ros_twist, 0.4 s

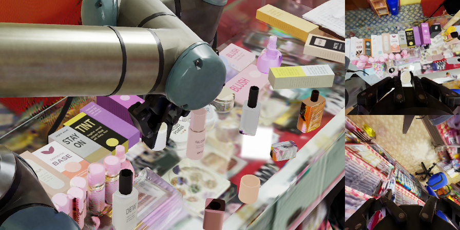R 378 -363 416, 48 2 -88, -2 100 1, 88. L 179 577 178, -12 16 -98, 82 57 -1, 29. Camera 35 -363 940, 14 78 -60, 99 -13 6

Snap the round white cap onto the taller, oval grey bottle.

right_twist: {linear: {x: 0.000, y: 0.000, z: 0.000}, angular: {x: 0.00, y: 0.00, z: 0.00}}
right_gripper: {position: 0.088}
left_twist: {linear: {x: -0.075, y: -0.078, z: 0.010}, angular: {x: 0.01, y: -0.02, z: -0.16}}
left_gripper: {position: 0.000}
